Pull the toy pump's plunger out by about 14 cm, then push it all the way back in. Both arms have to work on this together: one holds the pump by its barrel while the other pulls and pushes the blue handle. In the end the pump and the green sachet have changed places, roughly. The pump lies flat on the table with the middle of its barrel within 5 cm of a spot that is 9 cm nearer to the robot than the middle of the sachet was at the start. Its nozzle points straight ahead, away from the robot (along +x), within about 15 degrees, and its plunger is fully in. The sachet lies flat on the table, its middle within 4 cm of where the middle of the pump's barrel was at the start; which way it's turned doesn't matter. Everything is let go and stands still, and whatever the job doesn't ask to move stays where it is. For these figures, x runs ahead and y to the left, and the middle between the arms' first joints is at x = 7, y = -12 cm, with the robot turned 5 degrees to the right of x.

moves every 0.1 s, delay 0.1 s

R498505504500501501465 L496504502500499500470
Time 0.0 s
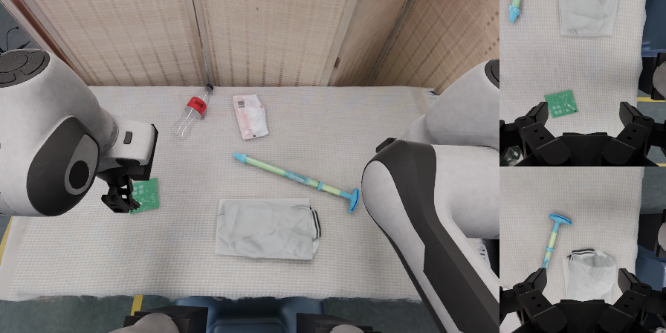C566 R565637297499600501494501400083e562554180 L443639301503600498498498400083e436554185

R496511509500502501465 L491508504500499500470
R492526521500505503468 L480520509500497500474
R488537530500507504478 L472529513500496501484
R485548537500508505488 L464538516501495501494
R484552540501509505500 L462541517501495501500
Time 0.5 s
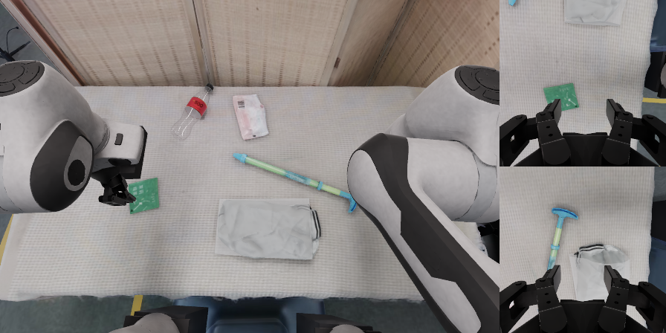C566 R560652307493600501485500401050e562550194 L432650305502600498504498400055e436552193

R483554540501510505500 L462543517501494500500
R484555538501510505500 L463544517500494501500
R485555535501510506500 L465545517500495501500
R487556532502510506500 L466546516500495501500
R491549525502508505500 L468547515501494501500
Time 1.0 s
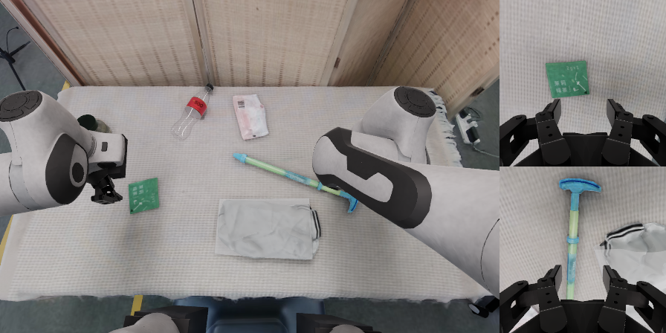C566 R553680325484599505466499406050e562548226 L413674313501600499515499401055e435547216

R493541519502506503500 L471547514501494501500
R495524512501504502500 L479540512501496500500
R496515507501502502500 L483534510500497500500
R498506503 L490521506
R500502501 L494514503500499500500
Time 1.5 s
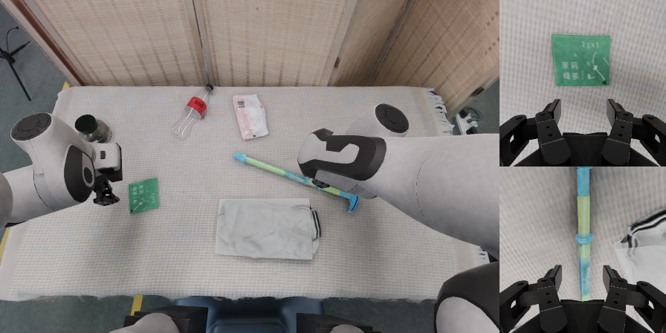C566 R550693331481598508460500408050e561552243 L402694318500600499523499403055e431549239

L498505502
L499502501
hold
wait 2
R498505500 L497505500
R496511500 L495511499
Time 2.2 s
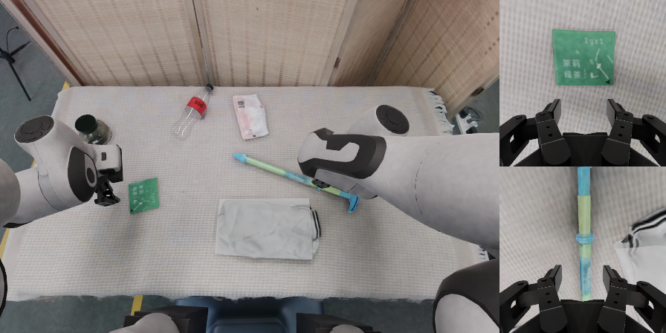C566 R550694331481598508460500408050e561553245 L402695318500600499523499403055e430551244

R494524501 L491524497
R493533501500499500500 L491532497
R495533502 L493532499
R497527502 L497527501
R500515502 L500516502
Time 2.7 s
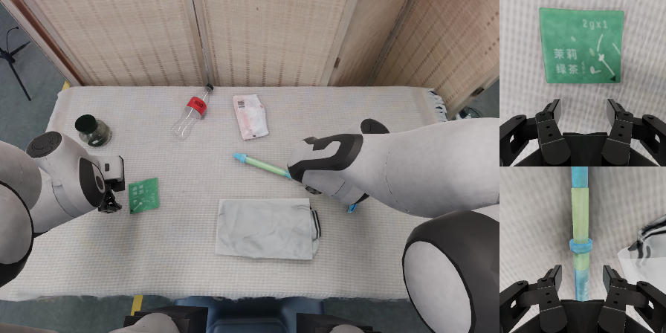C566 R548708330481598508461499408050e560557254 L399709316500600499523499403055e429555254

R500509501 L499511500
R500504501 L500504501
L500501501
hold
hold
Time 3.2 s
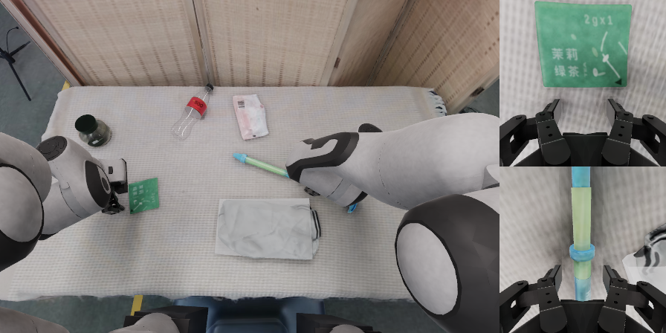C566 R548710331481598508461500408050e560559257 L399711316500600499523499403055e428557258

L500501500
L500502500
L500504500
L500504500
L500504501
L499503501
L499503501
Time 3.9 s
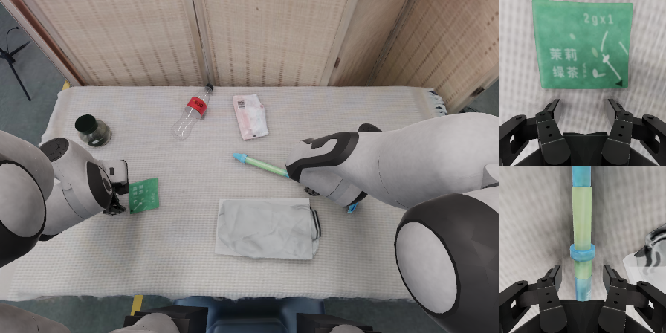C566 R548710331481598508461500408050e560560258 L399713316500600499523499403055e428558259

L499504500
L500505500
L500500500
hold
L500499500
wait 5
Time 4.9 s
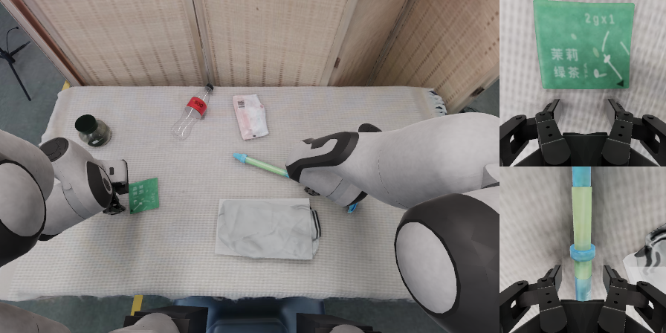C566 R548710331481598508461500408050e560560258 L399713317500600500523499403055e428558259

R500501500500499500460 L500499499
R500503500500499500460 L500497499
R500503500500500500460 L502497500
R500501500500500500463 L505498501
R499499500500500500473 L511500502
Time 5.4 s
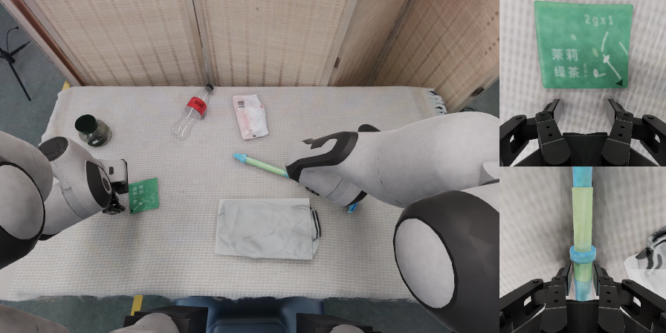C566 R548711331481598508462500408020e560560258 L400712317500600499523499403055e429557259

R500499500500500500480 L515500502500498500500
R500493500500500500480 L522500504
R500488500500500500480 L526500505501498500500
R502473500 L530501507
R504464498 L531501507
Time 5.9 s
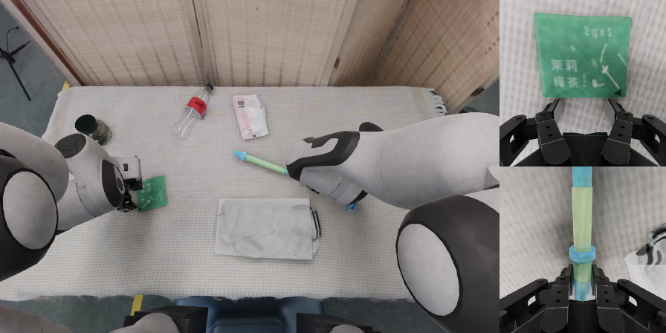C566 R548707332480598508462500408020e561558255 L411712319500600500526500403055e432557259

R519461501499496500490 L531501508
R532466504499491500490 L532501509
R546480508499489500490 L531501510
R548488510499488500490 L531501510500501500500
R547495510499488500490 L531501509
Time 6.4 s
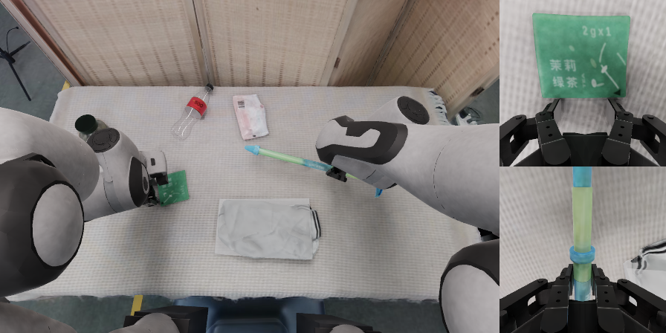C566 R567692335479598505479500402020e566554247 L429712324501600500525500403055e439557260

R548497511499488500490 L531500509500501500500
R548499511499488500490 L531500509500502500500
R547500510499488500490 L531501509
R538500509499490500490 L531501508500501500500
R531500507499492500490 L532501509500502501500
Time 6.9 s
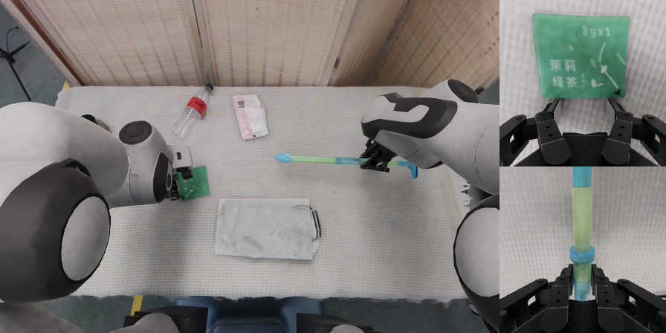C566 R589692341479598501497500400020e572557252 L444712328501600500523500403055e444558261

R519500504500494500490 L529501507
R512500502500497500490 L525501507
R505499500 L514501505500501500500
L509500503
L503500501
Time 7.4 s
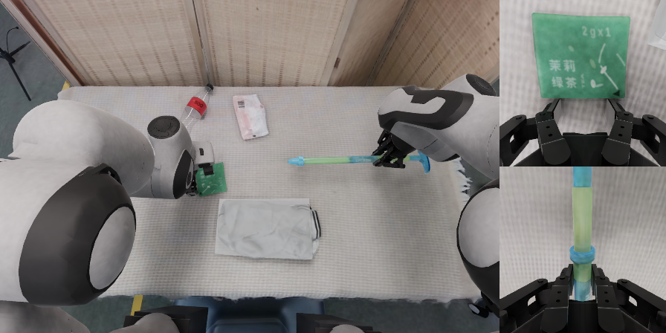C566 R595692342479598500503501400020e574559255 L455712331500600500520500402055e449560263

hold
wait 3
L503501501
L505501501
L511501503
L515500504500501500500
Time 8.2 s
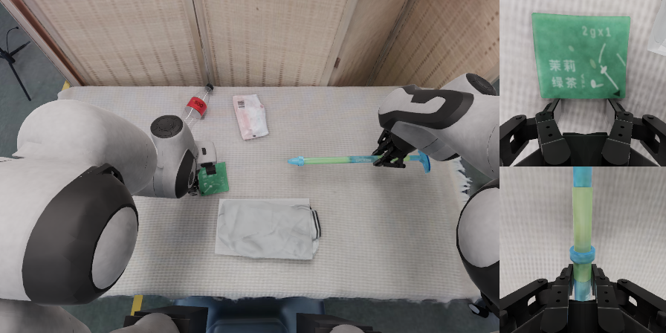C566 R595692342479598499503500400020e574559255 L457713331500600500520500402055e450560263

L522500505500502500500
L525500505500503500500
L529500506
L531500507499502500500
L532501507499503500500
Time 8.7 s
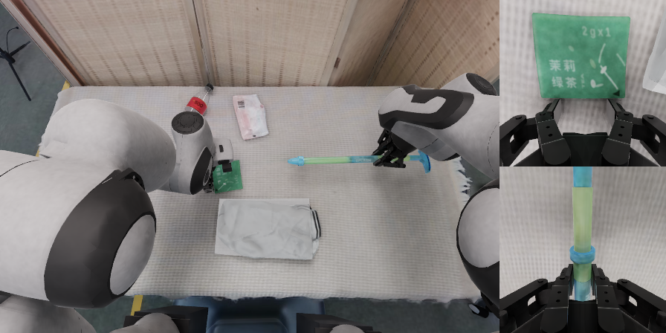C566 R595692342479598499503500400020e574559255 L471712334500600500516500401055e454562264

L532501507500503500500
L531500506500503500500
L532500505500503500500
L532500506500503500500
L532501505500503500500
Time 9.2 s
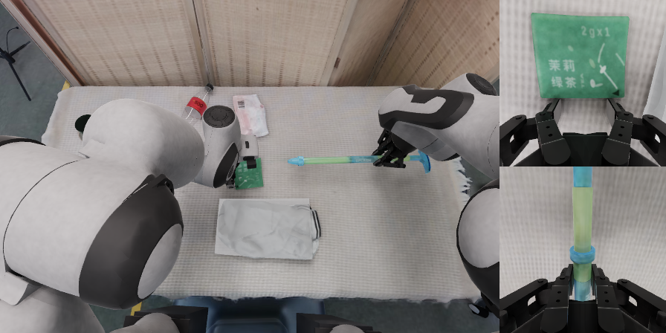C566 R595692342479598499503500400020e574558255 L489713338501600500509500400055e461565266

L532500504500503500500
L532499505500503500500
L528500504
L525501503500502501500
L517501502
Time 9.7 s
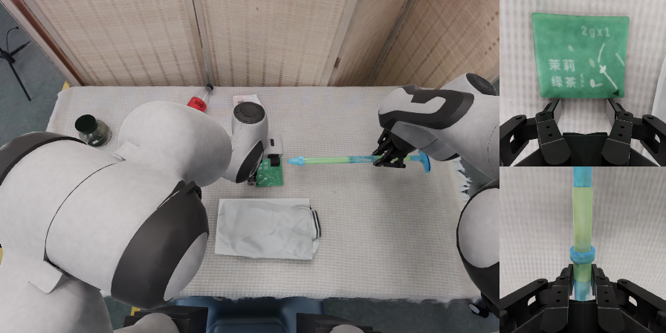C566 R595692342479598499503500400020e574558255 L503713340500600500505500400055e465568267

L511500501
L503500501
hold
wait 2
R496500500 L499493500
R492500499 L497486500
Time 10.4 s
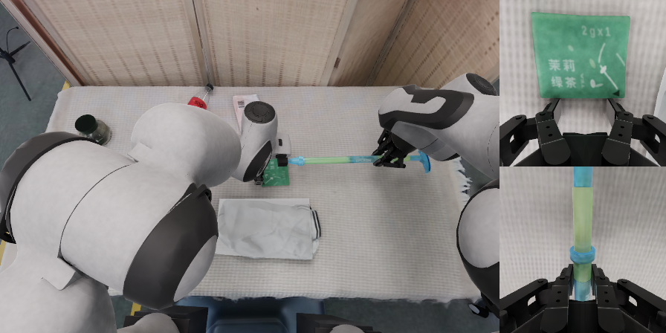C566 R594692342479598499503500400020e573558254 L506711340500600500505500400055e465566265

R482500499 L493469498500501497500
R476500500 L489459496500501495500
R465501500 L487460495500501494500
R458501500 L490468495499501495500
R450500499 L496482495
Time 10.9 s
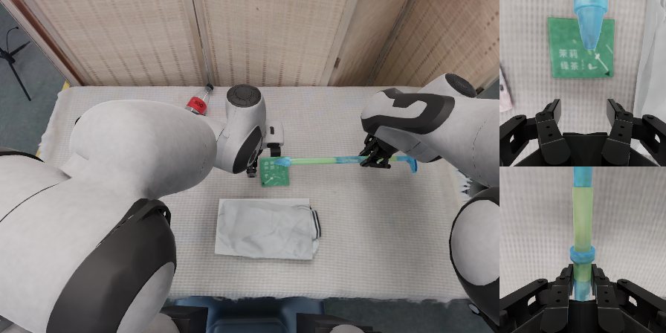C566 R577692341479598499503500400020e569557253 L501694339507600500503500400055e459559258

R448499499 L497488496
R447500499 L498495497
R448501499 L499499498
R449501499
R450500499
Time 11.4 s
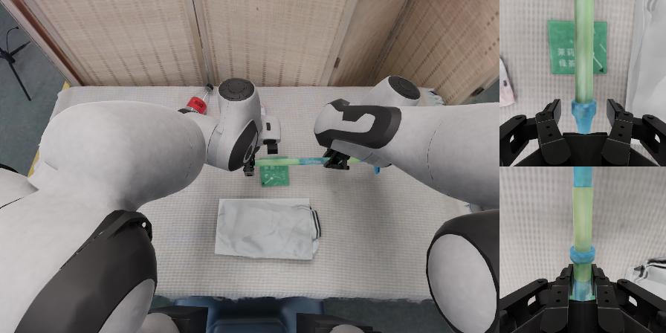C566 R552692340479598499503500400020e563556251 L501692338507600499503499400055e457557256

R458499499
R466500500
R480500501
R488501501
R495501501
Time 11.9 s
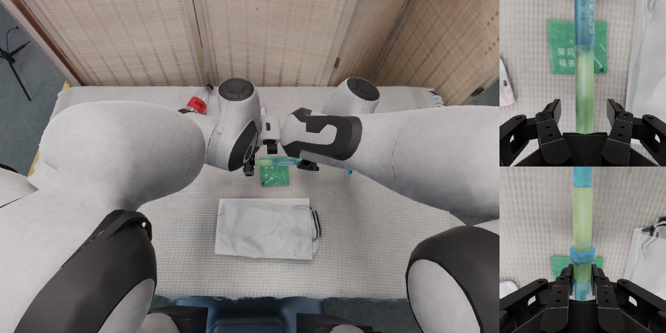C566 R536692340479598499503500400020e559556251 L501692338507600500503499400055e457557256

R498501501
R500501502
R500501502
R500501502
hold
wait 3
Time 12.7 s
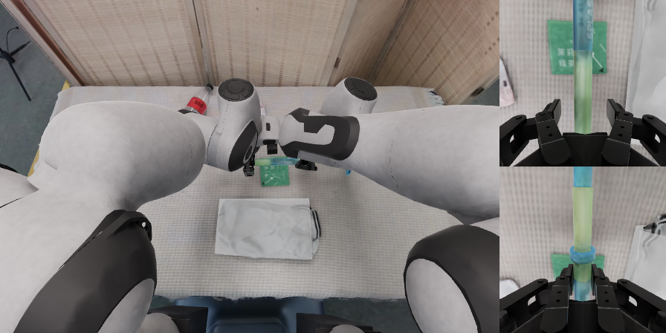C566 R536692340479598499503500400020e559556251 L501692338508600500503499400055e457557256

L500499500500500500460
L500499500500500500460
L500499500500500500460
L500499500500500500460
L500499500500500500468
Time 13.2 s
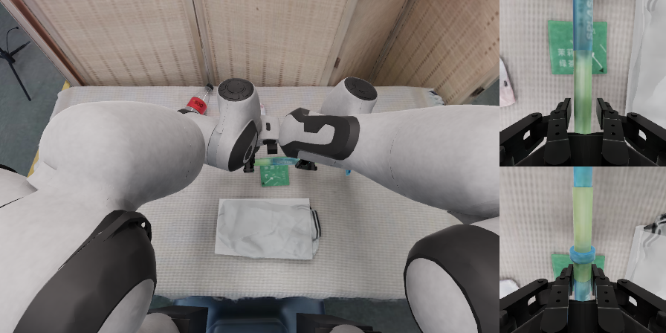C566 R536692340479598499503500400020e559556251 L501692339508600500503499400022e456557256

L500500500500500501478
L500500499500500501480
L500499499500500501480
R500500500500500500531 L500500499500500500480
R500500500500500500531
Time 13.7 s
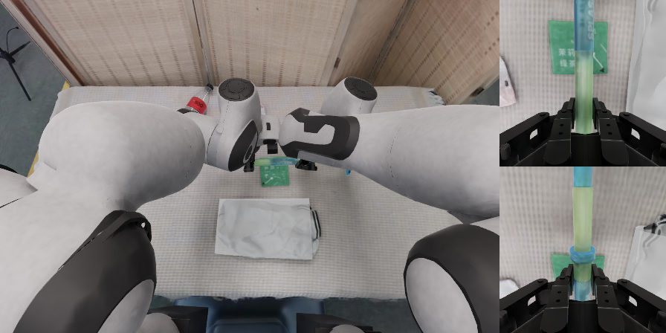C566 R536692340479598499503500400020e559556251 L501692339507600500503500400020e456557256

R500500500500500500530
R500500499499500500522
R508501499499500498512
R516501500500499496500
R537501500500499492500
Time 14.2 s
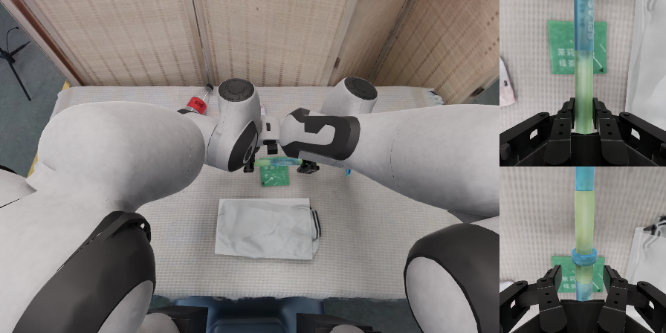C566 R541692341483599499503500400050e560556251 L501692338507600500503500400020e456557255

R550501500500500489500
R554501499500500489500
R547500499500500490500
R530500499500500493500
R519500499500500495500
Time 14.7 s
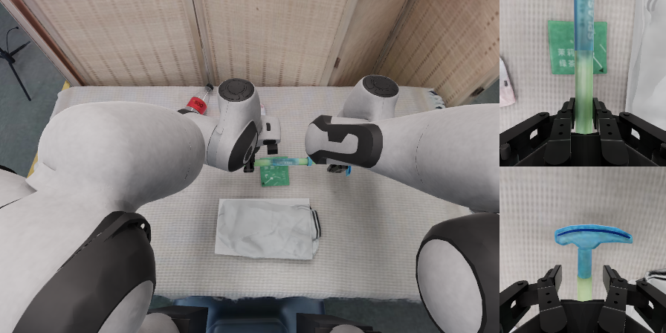C566 R563693341499600500503500400050e562556251 L501692338507600500503500400020e456557255

R505500499
R502500499
hold
hold
R500500499500500500460
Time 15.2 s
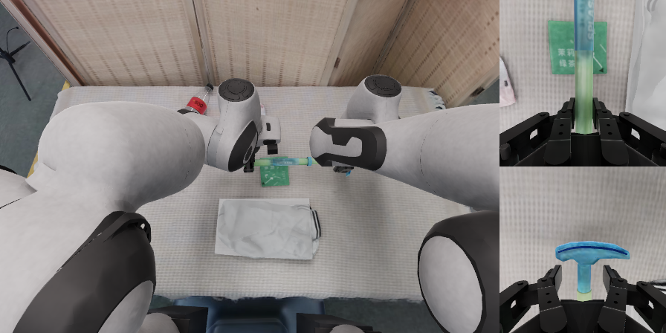C566 R564693341500600500503500400048e562556251 L501692338507600500503500400020e456557255

R500499498500500500460
R500499499500500500460
R500499499500499500463
R500499499500499500473
R500499499500500500482
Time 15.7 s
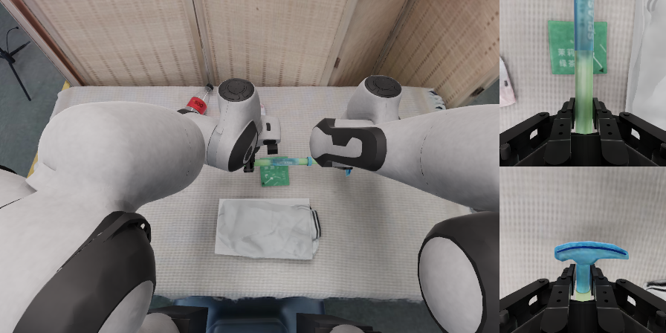C566 R564693341500600500503500400015e562556251 L501692339507600500503500400020e456557255

R505499500500500500485
R509499500500500500485
R522499500500500500485
R532499501
R542499501
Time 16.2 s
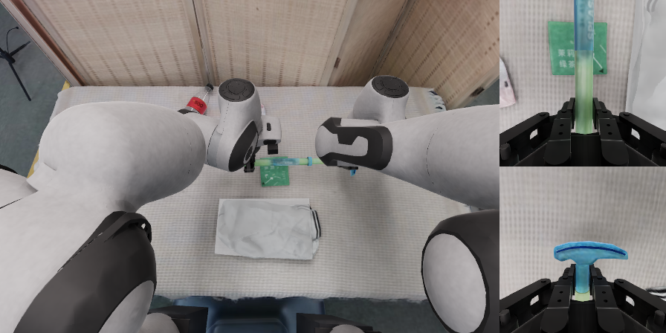C566 R572693341501600500503500400015e564556251 L501692339507600500503500400020e457557255

R544500502
R543500501
R542500501
R535499501
R529499501
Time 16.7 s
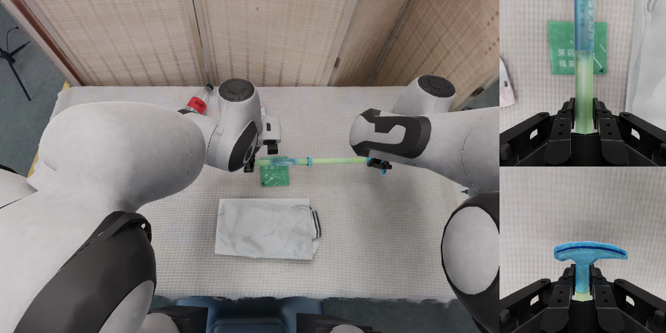C566 R596693342501600500503500400015e569557253 L501692338507600500503500400020e457557255

R517499501
R511500500
R504500500
hold
hold
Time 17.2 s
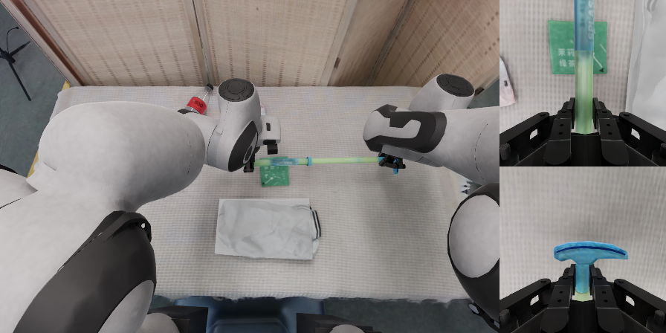C566 R600693342501600500503500400015e571558254 L501692338507600500503500400020e456557255

hold
R496499500
R492499500
R479500499
R469500498
R460499498
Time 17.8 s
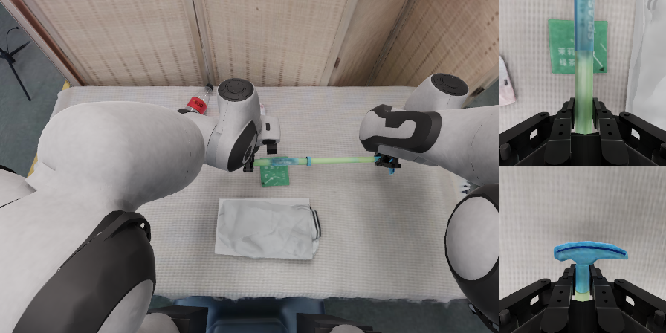C566 R591693342500600499503499400015e569557253 L500692338507600500503500400020e456557255

R460499498
R459499498
R460499498
R464499499
R469499499
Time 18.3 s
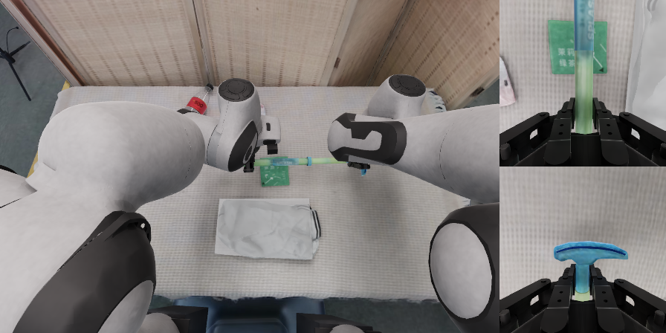C566 R571693341500600499503499400015e564556251 L501692339507600500503500400020e456557255

R476499499
R480500499
R487500499
R492500500
R496499500
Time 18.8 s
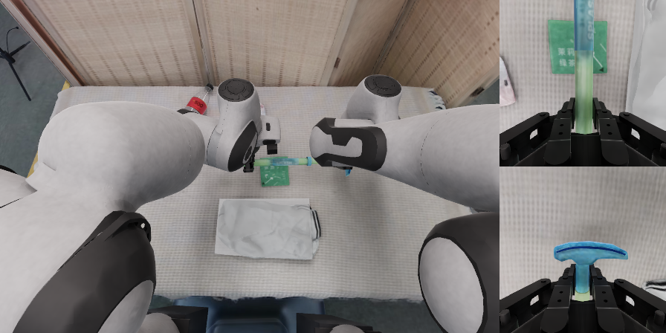C566 R564693341500600499503499400015e562555251 L500692339507600500503500400020e456557255

R496499500
R496499500
R496500500
R496500500
R496500500
R496500500
R496500500
R498500500501500500540
R499499500501500500540
R499494500500500500539
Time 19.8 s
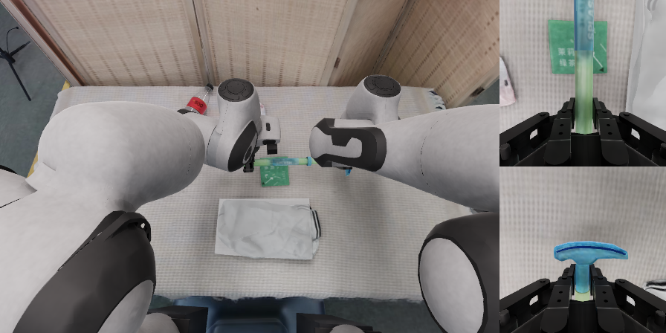C566 R564692341500600500503500400030e562555249 L502692338508600500503500400020e456557255

R501490499500500500530 L496500501
R503476497500500500521 L495500501
R504467496500500500512
R508457491 L493500498500503501490
R511455488 L487499498500506501490
